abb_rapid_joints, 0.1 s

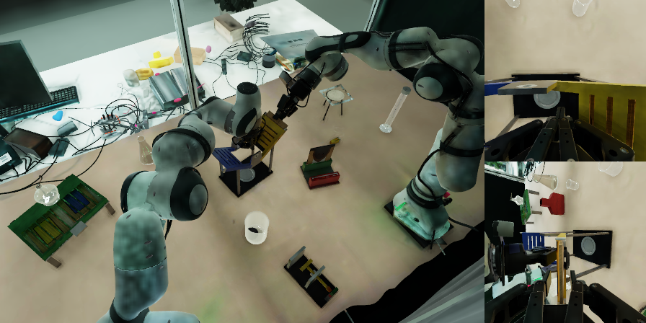R joints 41 16 -28 -116 69 109 -35, 520 -184 258, -14 81 -58, 10 -57 -82, 34. L joints -29 44 -29 -77 23 123 -70, 505 -52 167, 5 -12 -99, 18 -98 12, 0. Camera -189 381 1154, 52 -29 -80, -49 -87 0
T_ROB_R: MoveAbsJ [41.4,16.0,-28.5,-115.6,69.4,109.0,-35.2], vmax, fine, tool0;
T_ROB_R: g_MoveTo 33.9;
T_ROB_L: MoveAbsJ [-29.1,44.5,-28.7,-77.2,22.8,123.5,-70.1], vmax, fine, tool0;
T_ROB_L: g_MoveTo 0.3;

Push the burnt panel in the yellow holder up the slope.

T_ROB_R: g_MoveTo 33.8;
T_ROB_L: MoveAbsJ [-28.6,45.1,-29.9,-76.4,21.2,123.8,-69.4], vmax, fine, tool0;
T_ROB_L: g_MoveTo 0.0;
